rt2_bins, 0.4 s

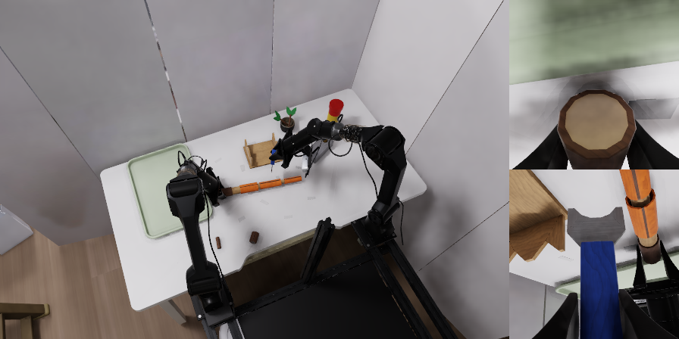R 356 -75 153, 29 57 -77, -86 50 4, 22. L 355 140 18, -8 -45 -89, 98 -18 0, 34. Camera -333 279 1292, 49 -20 -85, -38 -92 -1

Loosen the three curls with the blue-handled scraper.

0 134 80 131 131 133 95 226 128 128 128 128 128 128 197
